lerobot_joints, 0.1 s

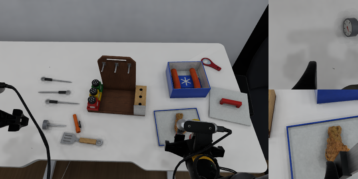R joints 79 100 -17 91 -52 -12, 200 -161 125, 77 -5 -64, -8 -100 -2, 43. L joints 17 68 -24 -10 30 26, 216 347 158, 34 -1 -94, -1 -100 1, 80. Camera 9 -10 634, 56 1 -83, 2 -100 0
{"right_j1.pos": 79.3, "right_j2.pos": 100.2, "right_j3.pos": -16.5, "right_j4.pos": 90.9, "right_j5.pos": -51.9, "right_j6.pos": -11.7, "right_grip.pos": 43, "left_j1.pos": 16.8, "left_j2.pos": 68.0, "left_j3.pos": -24.5, "left_j4.pos": -10.4, "left_j5.pos": 30.4, "left_j6.pos": 26.0, "left_grip.pos": 80}

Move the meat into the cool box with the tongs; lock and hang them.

{"right_j1.pos": 79.4, "right_j2.pos": 100.6, "right_j3.pos": -15.9, "right_j4.pos": 90.4, "right_j5.pos": -51.8, "right_j6.pos": -11.5, "right_grip.pos": 41, "left_j1.pos": 16.8, "left_j2.pos": 68.0, "left_j3.pos": -24.5, "left_j4.pos": -10.4, "left_j5.pos": 30.4, "left_j6.pos": 26.0, "left_grip.pos": 80}
